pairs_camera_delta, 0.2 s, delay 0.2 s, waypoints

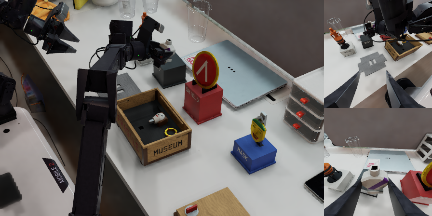R 6 -185 1315, 74 -14 66, 62 53 -58, 56. L -271 -194 1267, 85 37 38, 5 66 -75, 59. Camera 890, 0 -75 -66

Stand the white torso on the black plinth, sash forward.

R: position x=+7 y=-13 z=+59 rotation rx=+8.5 ry=+7.2 rz=-8.8 grip=-41 | L: position x=+0 y=+0 z=+0 grip=+1
